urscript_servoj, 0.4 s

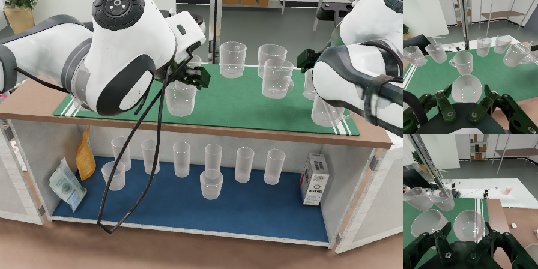R joints -45 -28 61 -115 16 144 12, 601 -267 532, 72 3 -70, 4 -100 0, 88. L joints 35 -33 -71 -111 -13 141 -23, 499 79 535, 70 -16 -69, -23 -97 -1, 87. Camera -177 1 903, 79 3 -61, 6 -100 2
servoj([-0.7875, -0.4949, 1.0628, -2.0059, 0.2853, 2.5074, 0.2179]) # right
rq_move(0) # right
servoj([0.6145, -0.5794, -1.2367, -1.9387, -0.2345, 2.4617, -0.4006]) # left
rq_move(2) # left

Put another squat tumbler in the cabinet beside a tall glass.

servoj([-0.8151, -0.4810, 1.0900, -2.0077, 0.2731, 2.5263, 0.2250]) # right
servoj([0.6441, -0.5797, -1.2642, -1.9464, -0.2383, 2.4818, -0.4197]) # left
rq_move(0) # left
